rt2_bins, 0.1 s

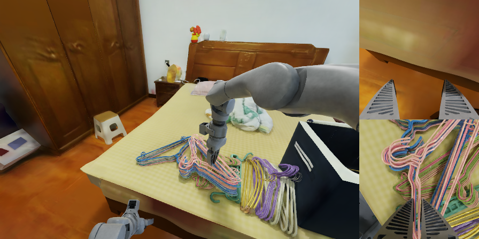R 587 -143 172, -3 1 -100, 67 -74 -2, 17. L 433 229 -100, 50 -1 -86, -1 -100 0, 119. Base. Camera 42 26 748, 86 0 -50, 1 -100 1

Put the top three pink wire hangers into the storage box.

0 128 127 125 128 128 127 217 128 128 128 128 128 128 3 128 128 128
